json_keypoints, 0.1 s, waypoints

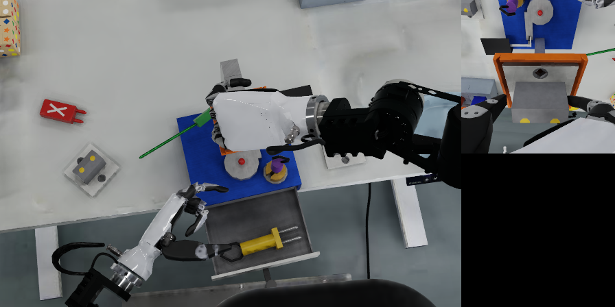R 410 -2 299, 40 6 -92, -18 98 -1, 61, tips -15 104 193, -14 189 200, -26 128 150, -48 134 144, -69 139 137. L 298 34 158, 3 -94 35, 100 0 -7, 83, tips 56 104 193, 57 206 200, 60 135 146, 80 139 136, 101 145 128. Camera 95 35 1181, 29 -1 -96, -5 -100 0
{"right": {"points": [362.6, -9.1, 409.2, 417.8, -41.6, 299.8, 403.1, 38.4, 298.9], "thumb": [-14.5, 104.5, 193.2], "index": [-13.9, 189.0, 200.2], "middle": [-26.3, 127.7, 149.8], "ring": [-47.8, 134.2, 143.6], "little": [-68.8, 139.5, 137.5]}, "left": {"points": [294.4, 146.6, 116.1, 349.4, 34.5, 154.4, 246.5, 34.1, 162.1], "thumb": [56.5, 104.1, 193.2], "index": [56.9, 206.3, 199.6], "middle": [59.8, 135.5, 146.3], "ring": [79.8, 139.4, 136.4], "little": [100.7, 144.7, 128.5]}}

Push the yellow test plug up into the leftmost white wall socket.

{"right": {"points": [362.8, -8.9, 411.3, 418.9, -43.8, 301.7, 402.9, 43.4, 301.6]}, "left": {"points": [305.3, 144.2, 117.6, 348.1, 23.3, 146.3, 241.2, 32.8, 145.1], "thumb": [56.5, 105.0, 193.3], "index": [57.1, 205.7, 199.8]}}
